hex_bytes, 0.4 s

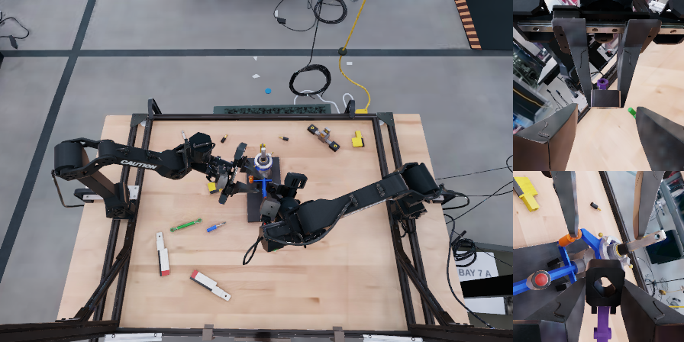R 34 831 308, -37 53 76, 35 -68 65, 24. L -13 821 323, 93 17 -33, -35 70 -62, 40. Camera 1023, -2 92 40, 100 2 0

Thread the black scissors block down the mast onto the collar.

800800800800800800FFF7FF8058C5800800800810
